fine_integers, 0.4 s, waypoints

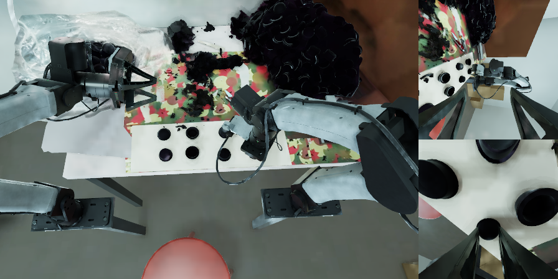R 153 -202 21, 0 -1 -100, 82 -58 1, 34. L 259 71 200, 0 -98 -20, -4 -20 98, 75. Camera -103 -55 719, 39 -2 -92, -5 -100 0
15262,-20165,2146,27840,14366,-80,3444,25936,7117,20007,17732,-316,268,7479

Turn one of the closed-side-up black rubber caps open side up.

17590,-16456,9846,29085,17000,4664,2958,25965,5496,18196,17350,46,402,7463
